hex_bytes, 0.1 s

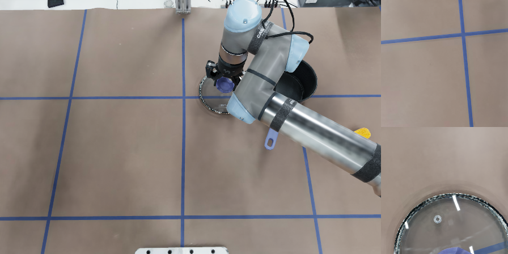R 113 732 413, 0 100 0, 95 0 -31, 62. L -880 575 233, -3 100 -1, 100 3 -7, 88. Camera 784, 0 94 34, 100 0 0

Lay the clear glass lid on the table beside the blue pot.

7FF80180B800800800BFE800800800800800800000
